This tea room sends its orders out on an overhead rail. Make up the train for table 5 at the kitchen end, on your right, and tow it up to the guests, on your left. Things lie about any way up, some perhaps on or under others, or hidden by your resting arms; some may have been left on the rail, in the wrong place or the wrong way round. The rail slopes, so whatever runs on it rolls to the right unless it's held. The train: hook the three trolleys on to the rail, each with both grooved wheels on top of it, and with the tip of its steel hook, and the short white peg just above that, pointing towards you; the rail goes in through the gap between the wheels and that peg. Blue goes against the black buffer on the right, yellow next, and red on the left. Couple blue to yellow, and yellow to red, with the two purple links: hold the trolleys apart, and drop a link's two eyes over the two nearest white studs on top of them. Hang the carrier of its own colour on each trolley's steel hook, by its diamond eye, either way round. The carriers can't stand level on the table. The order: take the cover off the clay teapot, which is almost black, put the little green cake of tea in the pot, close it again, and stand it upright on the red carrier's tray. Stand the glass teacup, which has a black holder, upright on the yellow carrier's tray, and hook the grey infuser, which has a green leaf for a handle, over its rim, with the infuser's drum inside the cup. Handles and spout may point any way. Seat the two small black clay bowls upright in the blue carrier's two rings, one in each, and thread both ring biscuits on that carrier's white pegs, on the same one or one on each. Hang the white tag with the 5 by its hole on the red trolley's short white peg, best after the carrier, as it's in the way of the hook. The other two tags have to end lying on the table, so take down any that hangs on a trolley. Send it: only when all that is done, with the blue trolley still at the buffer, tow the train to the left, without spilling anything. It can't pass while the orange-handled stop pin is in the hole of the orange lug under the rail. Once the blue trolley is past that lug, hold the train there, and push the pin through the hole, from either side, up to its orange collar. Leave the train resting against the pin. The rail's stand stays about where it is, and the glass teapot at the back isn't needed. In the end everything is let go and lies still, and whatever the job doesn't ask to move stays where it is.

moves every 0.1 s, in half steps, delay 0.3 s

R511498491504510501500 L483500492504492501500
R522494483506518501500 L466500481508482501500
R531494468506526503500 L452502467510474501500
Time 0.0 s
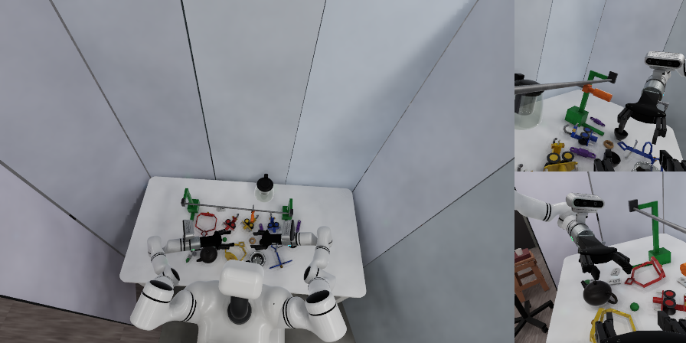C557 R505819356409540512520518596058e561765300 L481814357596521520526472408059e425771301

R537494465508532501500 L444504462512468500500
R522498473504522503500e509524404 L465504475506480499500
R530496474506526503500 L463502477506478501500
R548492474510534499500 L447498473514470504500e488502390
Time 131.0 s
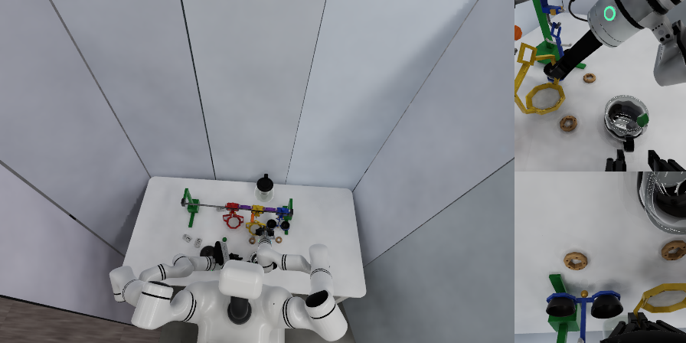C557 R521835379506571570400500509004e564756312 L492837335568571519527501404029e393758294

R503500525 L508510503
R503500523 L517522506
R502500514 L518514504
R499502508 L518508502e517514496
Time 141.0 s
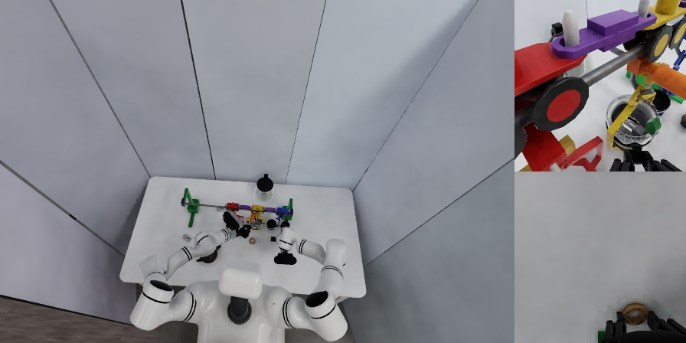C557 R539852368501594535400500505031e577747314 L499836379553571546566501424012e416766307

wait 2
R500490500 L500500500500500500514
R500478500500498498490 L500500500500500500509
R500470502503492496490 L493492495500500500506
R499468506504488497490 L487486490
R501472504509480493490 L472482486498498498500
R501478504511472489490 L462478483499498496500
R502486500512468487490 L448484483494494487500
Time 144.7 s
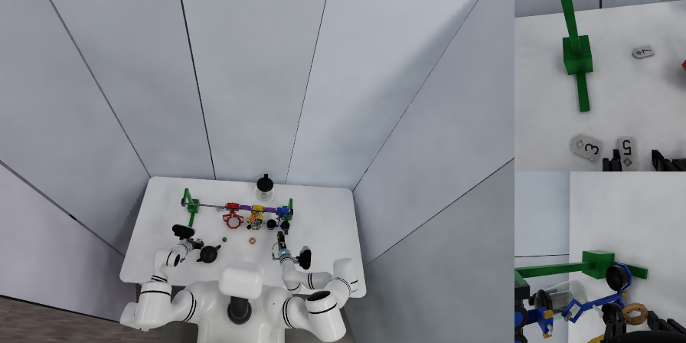C557 R538834367495561579506579439032e586755298 L435843363513587548597500474039e409770272

R500488502514480472490e498514471
R498488502516480472490e497518463
R499492496514484472490 Le487494506
R497492496514482470490 Le485494506
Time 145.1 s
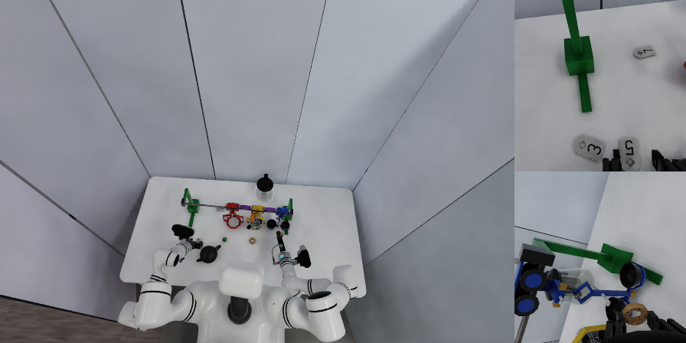C557 R538832367494553585536580453032e586759293 L434842363513586549597500474039e408770272

R496488501516482472490e492516471
R499488504516484470490e493518463
R499492496514486470490
R496490497514486470490
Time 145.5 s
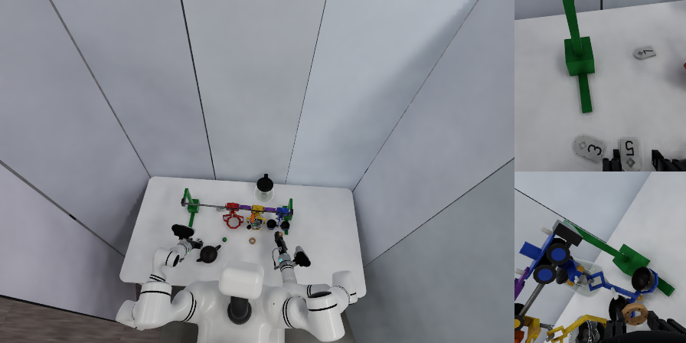C557 R537830367493546589556575465032e585761289 L434842363513586549596500474039e406769273

R498490500516486470490e488514470
R498490502516486468490e487516462
R498498502512490473490
R497498510511494481490
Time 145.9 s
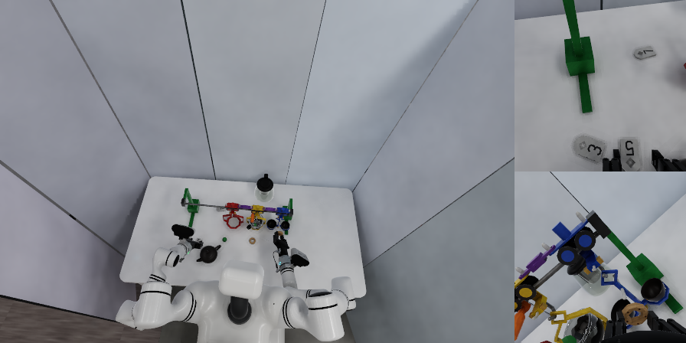C557 R537829367493538592575563480032e583763284 L434842363513586549597500474039e406769273

R499498510508496489490
R495498509503496494490e494508473
R498500512e492510467
R501508506500500498490
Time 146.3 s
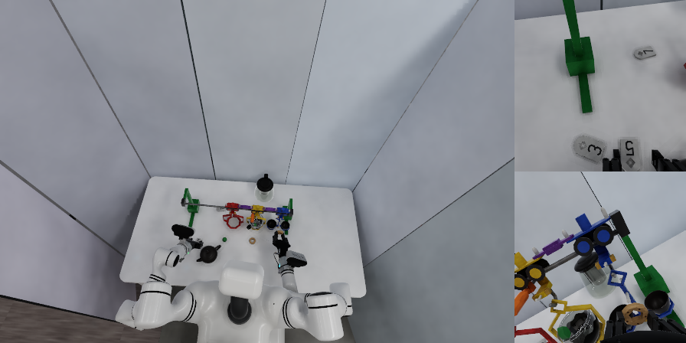C557 R537828368493531595587549491032e581766280 L434842363513586549597500474039e406769273

R501506508503500496490
R499500506 Le491496505
R497494506e496504487 Le491496505
R497494504e498504486
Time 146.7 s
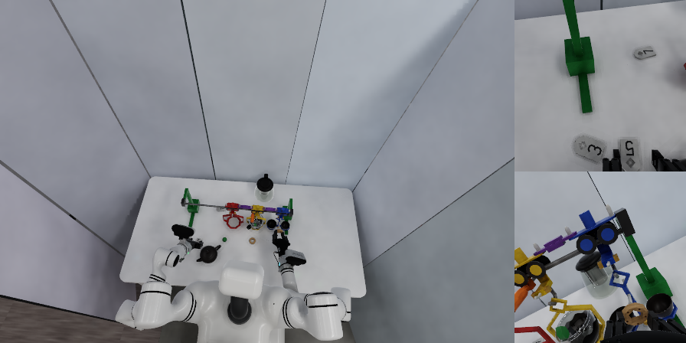C557 R538829369492531595588547492032e580767277 L434842363513586549597500474039e406769273

hold
hold
hold
hold
